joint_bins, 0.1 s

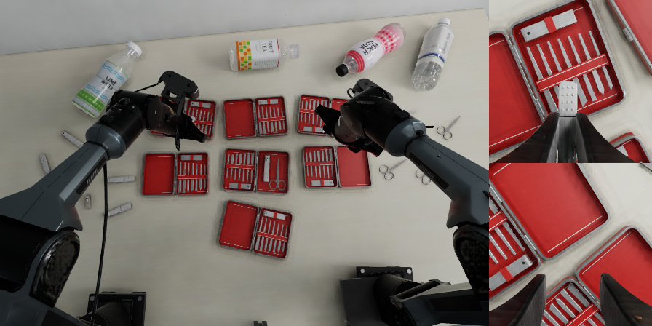R joints 15 108 -67 -15 50 69, 357 -254 69, 13 -18 -97, -71 -70 4, 42. L joints -15 120 -82 -6 43 17, 422 123 64, 23 -17 -96, -57 -82 1, 12. Camera 156 -4 702, 24 -1 -97, -9 -100 -1

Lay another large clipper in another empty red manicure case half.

122 131 123 126 130 133 110 120 133 119 138 130 104 0
